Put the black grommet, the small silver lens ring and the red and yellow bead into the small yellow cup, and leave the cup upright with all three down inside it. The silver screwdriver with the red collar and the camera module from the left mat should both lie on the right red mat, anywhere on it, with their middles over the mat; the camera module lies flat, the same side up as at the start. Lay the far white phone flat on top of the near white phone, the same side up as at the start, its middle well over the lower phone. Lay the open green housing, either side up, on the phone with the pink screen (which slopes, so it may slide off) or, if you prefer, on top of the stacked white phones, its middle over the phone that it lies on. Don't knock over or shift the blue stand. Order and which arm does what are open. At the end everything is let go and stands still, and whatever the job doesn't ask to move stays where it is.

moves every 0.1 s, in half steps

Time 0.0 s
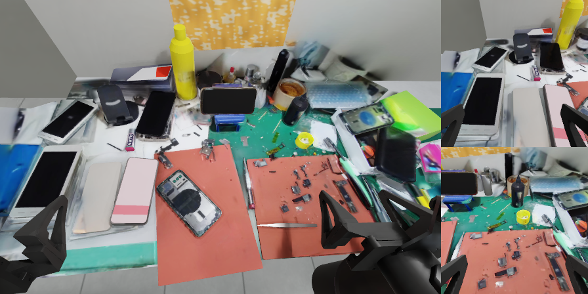C558 R558569280497538592600499504099e578579165 L437567272492535593600500509099e437580155

R503506512494504499481
R509508525489508498481
R515514548481512496470
R512518562475516495481
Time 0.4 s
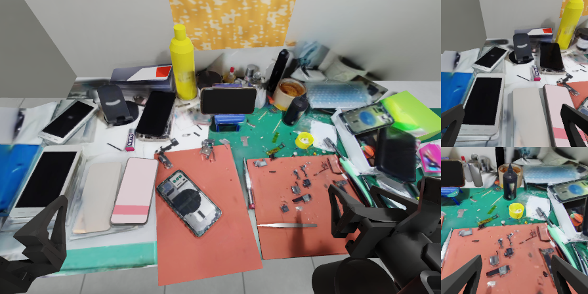C558 R561572282502546589600496499069e577579170 L437567272492535593600500509099e437580155

R509522571473516496471
R504526572470516498482
R510530570469518497468
R509528571471516495479
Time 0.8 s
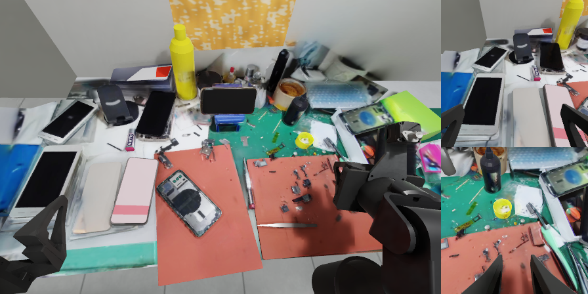C558 R565577297516565574599490487021e572577191 L437567272492535593600500509099e437580155

R506532568469516497489
R508534569468518495500
R504532564468516495500
R500532555470514498500
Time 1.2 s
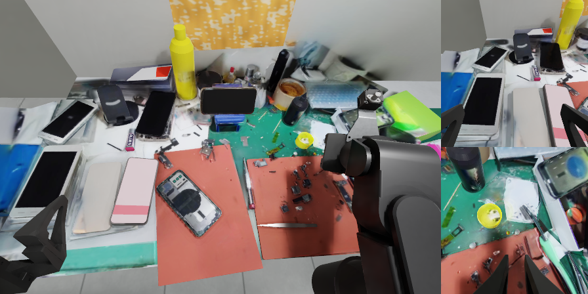C558 R568582309527578557596483478016e569571208 L437567272492535593600500509099e437580155

R499526534480510499500
R495528525487504499500
R495528518493502500500
R495526518494502499500
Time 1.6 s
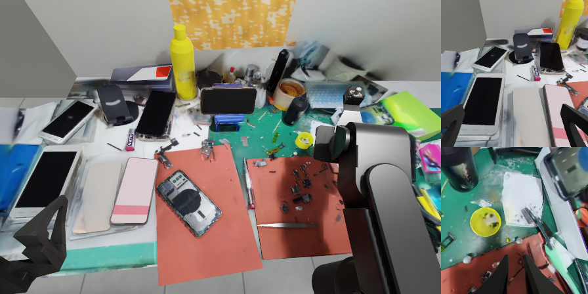C558 R569588313529582549595480476016e568568214 L437567272492535593600500509099e437580155

R492516517
R493512514497502499500
R493510512
R494510513
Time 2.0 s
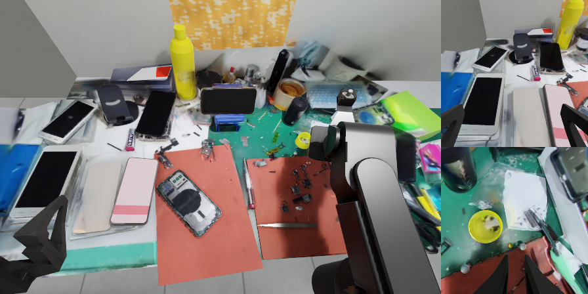C558 R569591315530582548595479476016e567567216 L437567272492535593600500509099e437580155

R493508514498502501500
R493508514
R492504510
R493500504
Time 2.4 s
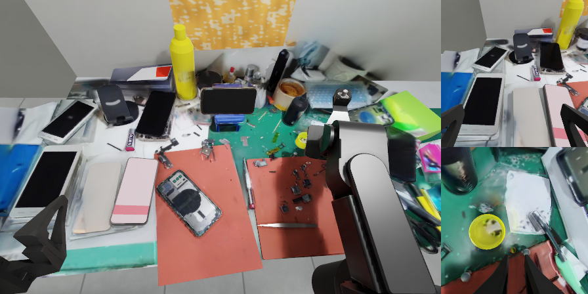C558 R569592316531583547595479476016e566566217 L437567272492535593600500509099e437580155

R493498504
R493498504
R493498504
R493496504
R493496504
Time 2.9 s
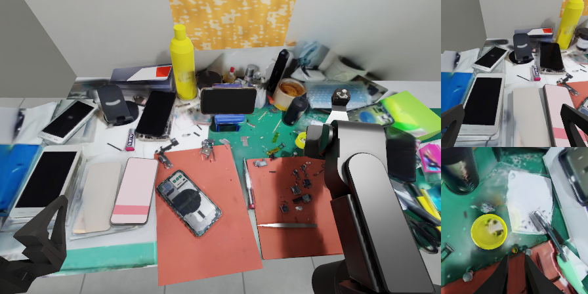C558 R568592316530583547595479476016e566566218 L437567272492535593600500509099e437580155

R497496502
hold
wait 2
R503510505
R504520507
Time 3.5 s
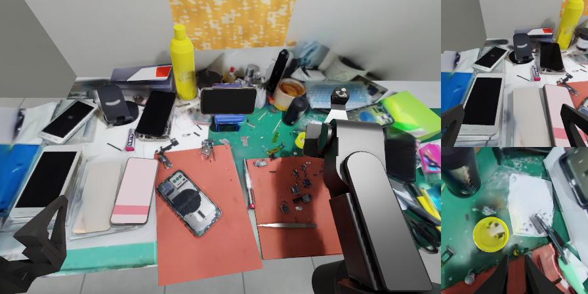C558 R568593317531582548595479476016e566566218 L437567272492535593600500509099e437580155

R506524506
R505522504
R504512502
R503510501
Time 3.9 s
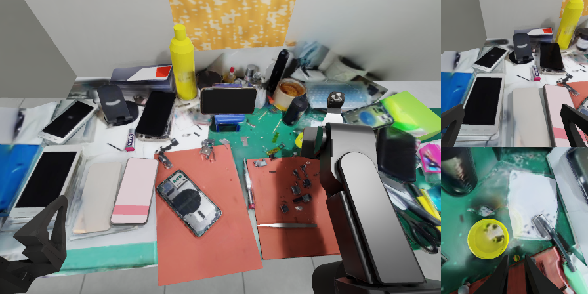C558 R569596318531582547594478476016e566565219 L437567272492535593600500509099e437580155

R503512501
R502518499
R499518498
R498514497
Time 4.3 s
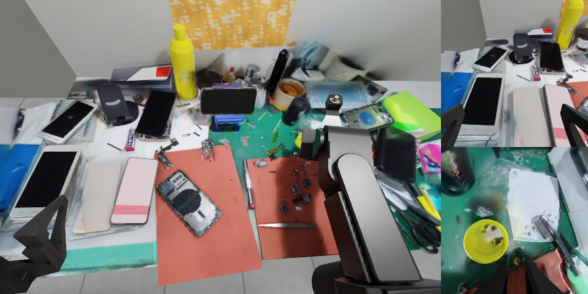C558 R569598318532582547594478476016e566565219 L437567272492535593600500509099e437580155

R498508497
R499504498
R499504498
R499504498
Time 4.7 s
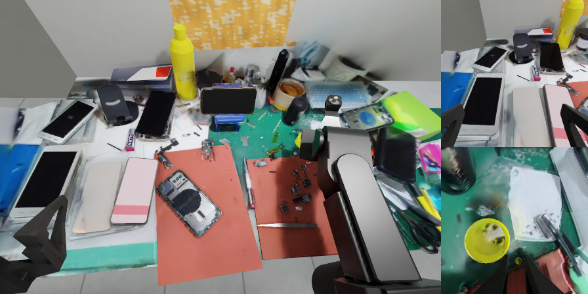C558 R569598318531582547595478476016e565565219 L437567272492535593600500509099e437580155

hold
hold
hold
R501510497
R502516496
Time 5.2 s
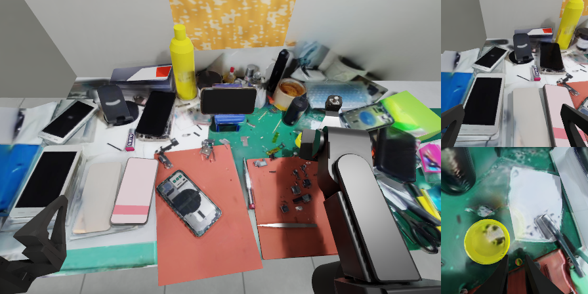C558 R569598318531582548595479475016e565565219 L437567272492535593600500509099e437580155

R501518494
R502516496
R499516496
R501518494
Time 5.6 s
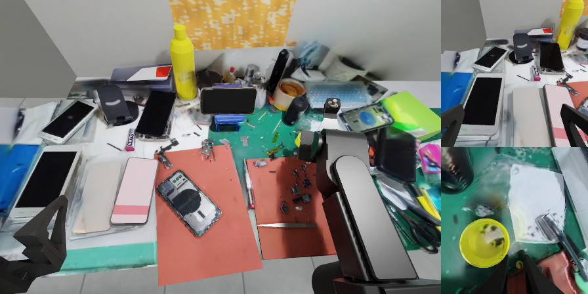C558 R569600319531582548595479475016e565565219 L437567272492535593600500509099e437580155

R499516496
R499512496
R498508494
R499506496
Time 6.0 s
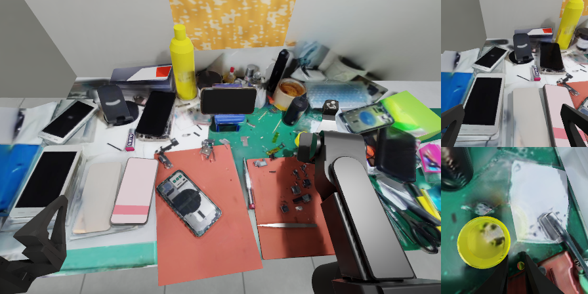C558 R569602318531582548595479475016e565565218 L437567272492535593600500509099e437580155

R501504497
R499504496
R499506496
R501504497
hold
R501504497
R501504497
R501504497
R501504497
R501504497
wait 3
R501504497501500509500
R503506498503500519500
R505506497502500513500
R508504497
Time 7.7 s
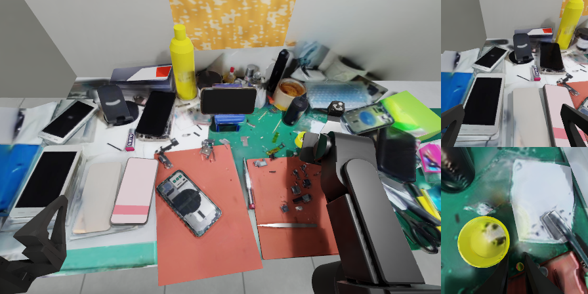C558 R569602319523584550596489474016e566566217 L437567272492535593600500509099e437580155

R506504498
R505504497
R506504498
R506504498
R505504497
R505504497
R503504498
R503504498
R501504497
R501504497
R499504498
R501504497
R501504497
R501504497
R499504498
R499504498499500498495
R501504497499500498495
R501504497500500500494
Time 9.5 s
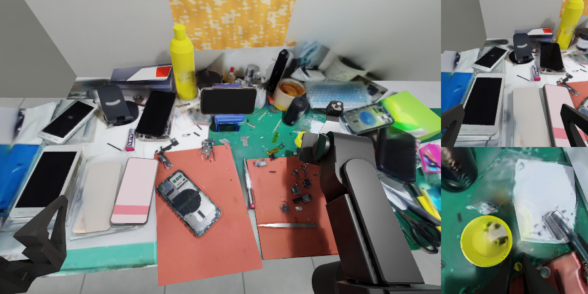C558 R568602319523584550596488476010e566566217 L437567272492535593600500509099e437580155

R503504498500500500495
R503504498500502500495
R503504498500502500495
R502504496498502501495
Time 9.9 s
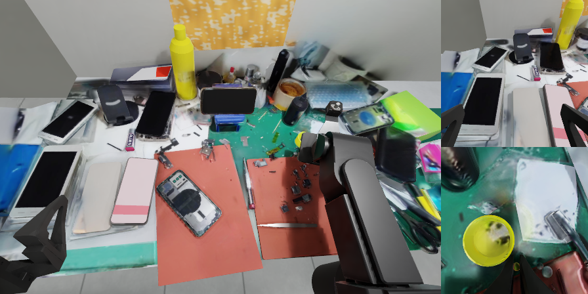C558 R568602319523584550596488476006e565566217 L437567272492535593600500509099e437580155

R503504498498500501495
R504488495500500500506
R507472493
R507456496
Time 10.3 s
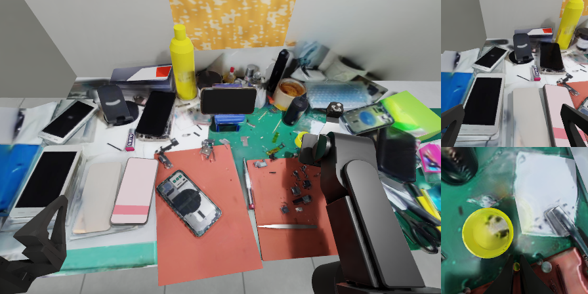C558 R567602316522586547596489475006e565567217 L437567272492535593600500509099e437580155

R509442503
R510422515508500497500
R508406523511500498500
R498412547504496507500
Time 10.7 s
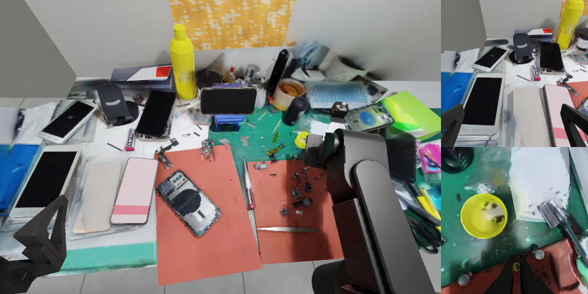C558 R567599313521589541596489476006e566566217 L437567272492535593600500509099e437580155

R486424562497492514500
R483434576495492518500
R490452564492494517500
R500468543493496512500
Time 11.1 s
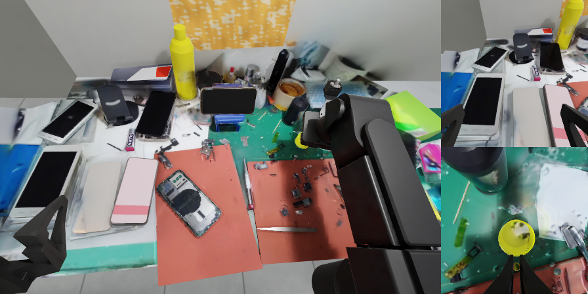C558 R562594321508594533599497483006e566559227 L437567272492535593600500509099e437580155

R506476534
R507478532507500503500
R504476531507500503500
R505470530507500503500
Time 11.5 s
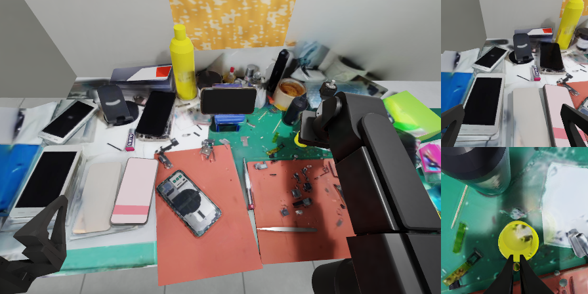C558 R562597322506595530599499484006e566557229 L437567272492535593600500509099e437580155

R507476524508500502500
R508478523508502502500
R506478520507502500500
R507484517
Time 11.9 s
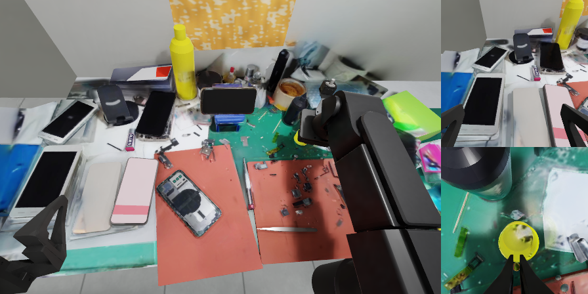C558 R562597324506595532599499484006e566556230 L437567272492535593600500509099e437580155

R505490516
R505488516
R505488511
R505488511
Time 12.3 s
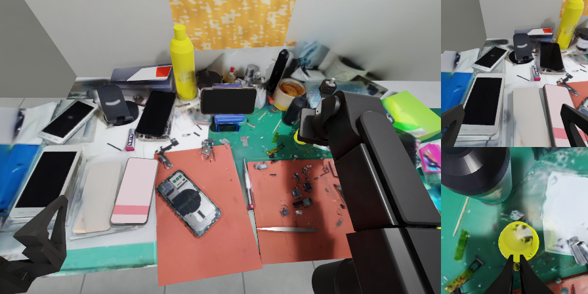C558 R562597324506594533599499484006e566556230 L437567272492535593600500509099e437580155

R505488511
R505488511
R505488511
R505488511
R505488511
R504488509
R507488510
R505488511
R505488511
R504488509
R504488509
R505476511
R505464511
R509452525
R513442544508500502500
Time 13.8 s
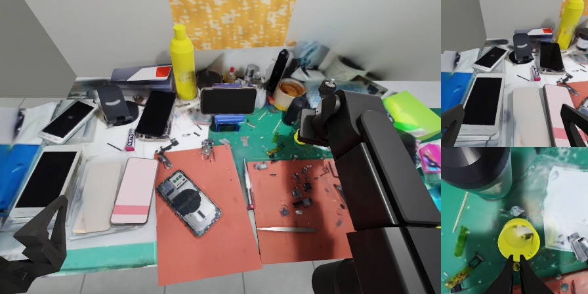C558 R561597324506595530599499484006e566555231 L437567272492535593600500509099e437580155

R514446543508500502500
R514448536510500501500
R512456528512502499500
R510458527510502501500
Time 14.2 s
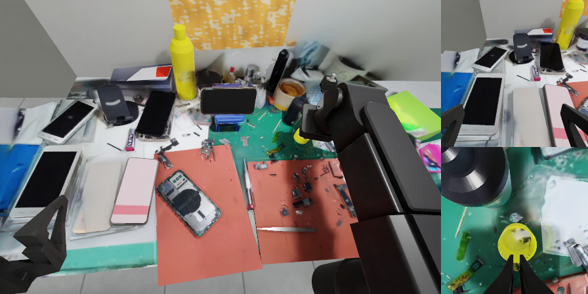C558 R562595326506595529599499484006e566553233 L437567272492535593600500509099e437580155

R508458526510500501500
R508458526510500501500
R508460523509502499500
R507470517507502500500
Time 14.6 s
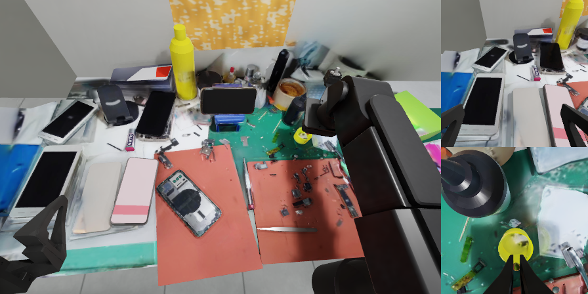C558 R563592328506595532599500484006e567552234 L437567272492535593600500509099e437580155

R503486508
R502494503
R502494503
R501494502
R501496502
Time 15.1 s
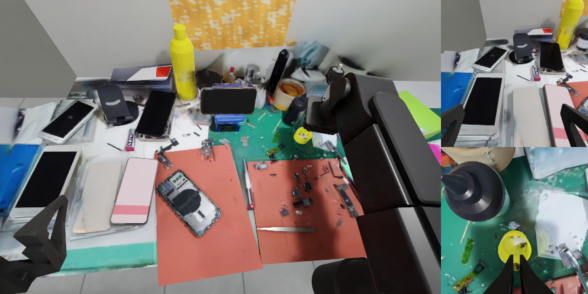C558 R563591328506594533599500483006e567551234 L437567272492535593600500509099e437580155

hold
hold
hold
R498510501
R498520504
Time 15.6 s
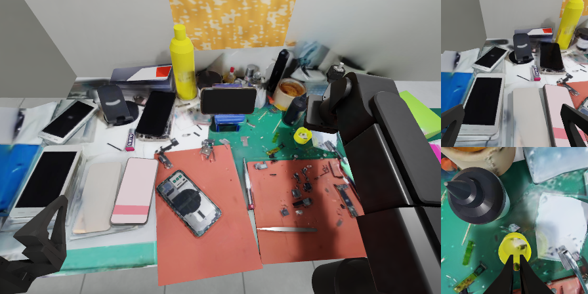C558 R563591329506594535599500483006e567551234 L437567272492535593600500509099e437580155

R497526502
R496530498
R497524495
R497516495
